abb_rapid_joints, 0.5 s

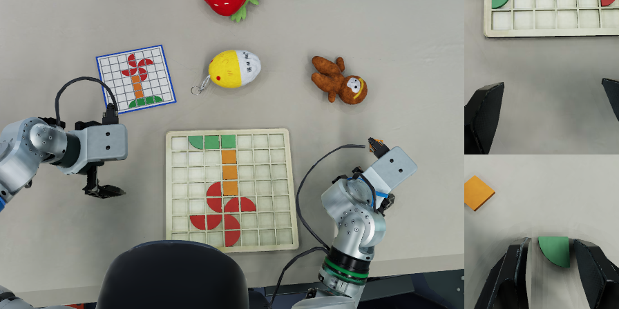R joints -15 -12 -27 -20 60 59 -76, 225 -349 11, 27 -64 -72, -87 -49 11, 37. L joints -57 75 -55 -6 -32 22 -57, 286 91 66, 2 -57 -82, -100 3 -5, 81. Camera 1 1 850, 34 -11 -93, -11 -99 7
T_ROB_R: MoveAbsJ [-15.5,-11.8,-27.4,-20.1,59.8,58.9,-75.5], vmax, fine, tool0;
T_ROB_R: g_MoveTo 37.2;
T_ROB_L: MoveAbsJ [-57.3,74.9,-55.4,-5.7,-32.3,22.1,-56.8], vmax, fine, tool0;
T_ROB_L: g_MoveTo 81.4;

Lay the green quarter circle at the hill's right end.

T_ROB_R: MoveAbsJ [-15.8,-10.5,-28.8,-20.4,57.3,60.5,-73.4], vmax, fine, tool0;
T_ROB_R: g_MoveTo 19.9;
T_ROB_L: g_MoveTo 81.7;
